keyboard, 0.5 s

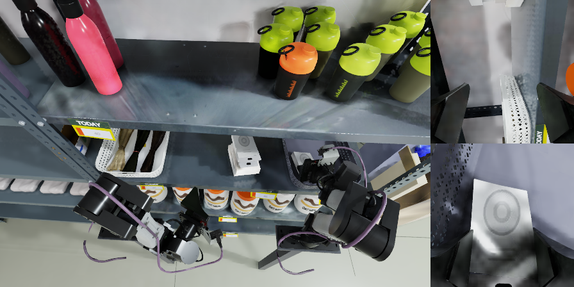R 374 792 429, -17 38 91, 99 3 17, 67. L -65 747 281, 49 8 87, -5 100 -6, 87. Camera 820, 0 83 56, 100 0 0

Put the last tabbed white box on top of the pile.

R> a3 r73 w15 i1 e1 l1 x40
